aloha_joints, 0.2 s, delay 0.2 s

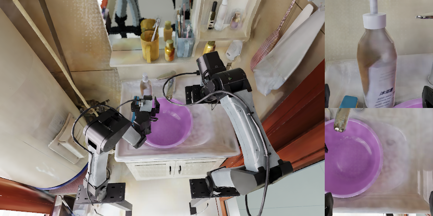R joints 16 77 99 -84 6 13, 273 -192 314, 47 1 -88, 2 -100 -1, 98. L joints -39 118 39 77 -38 5, 421 44 124, 100 -1 -2, -1 -99 -10, 94. Camera -134 -32 870, 55 -1 -83, -5 -100 -2
[-0.676, 2.062, 0.687, 1.349, -0.668, 0.087, 0.95, 0.273, 1.350, 1.723, -1.470, 0.112, 0.235, 1.00]

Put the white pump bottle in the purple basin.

[-0.673, 2.064, 0.695, 1.356, -0.659, 0.095, 0.94, 0.273, 1.350, 1.723, -1.470, 0.112, 0.235, 1.00]
